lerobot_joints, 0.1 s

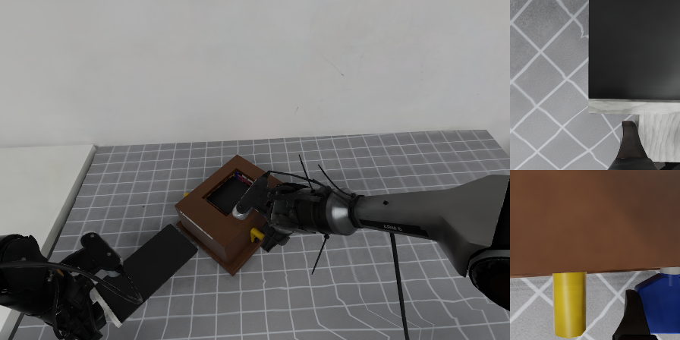R joints 51 117 -74 -35 38 25, 334 -6 54, 42 0 -91, 71 -63 33, 39. L joints 7 65 -27 1 56 46, 139 321 101, 1 1 -100, -67 -74 -1, 34. Camera 11 38 597, 66 2 -75, 0 -100 -3
{"right_j1.pos": 51.5, "right_j2.pos": 117.4, "right_j3.pos": -74.0, "right_j4.pos": -34.5, "right_j5.pos": 38.1, "right_j6.pos": 25.2, "right_grip.pos": 39, "left_j1.pos": 7.0, "left_j2.pos": 65.1, "left_j3.pos": -27.0, "left_j4.pos": 1.4, "left_j5.pos": 56.3, "left_j6.pos": 46.0, "left_grip.pos": 34}

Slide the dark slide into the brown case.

{"right_j1.pos": 51.5, "right_j2.pos": 117.4, "right_j3.pos": -74.0, "right_j4.pos": -34.5, "right_j5.pos": 38.1, "right_j6.pos": 25.2, "right_grip.pos": 0, "left_j1.pos": 4.4, "left_j2.pos": 66.9, "left_j3.pos": -28.6, "left_j4.pos": 0.7, "left_j5.pos": 56.3, "left_j6.pos": 43.4, "left_grip.pos": 0}
